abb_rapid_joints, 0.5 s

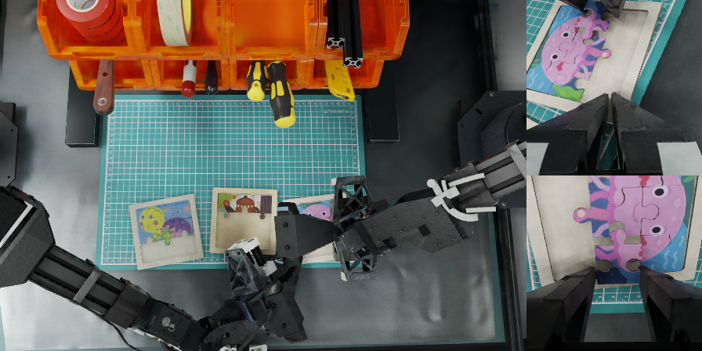R joints 26 12 31 -6 51 26, -126 -167 21, 11 -1 -99, 99 7 11, 28. L joints -35 47 -10 74 58 -98, -181 -83 19, 50 -69 -52, -86 -42 -27, 0. Camera -186 -10 790, 19 -3 -98, -2 -100 3
T_ROB_R: MoveAbsJ [26.0,11.6,30.7,-6.4,50.8,26.1], vmax, fine, tool0;
T_ROB_R: g_MoveTo 28.1;
T_ROB_L: MoveAbsJ [-35.2,47.0,-10.4,73.7,58.1,-98.0], vmax, fine, tool0;
T_ROB_L: g_MoveTo 0.0;

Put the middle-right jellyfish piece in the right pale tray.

T_ROB_R: MoveAbsJ [26.1,11.7,30.7,-6.4,49.9,26.2], vmax, fine, tool0;
T_ROB_R: g_MoveTo 24.3;
T_ROB_L: MoveAbsJ [-35.2,47.2,-10.1,73.0,57.7,-97.7], vmax, fine, tool0;
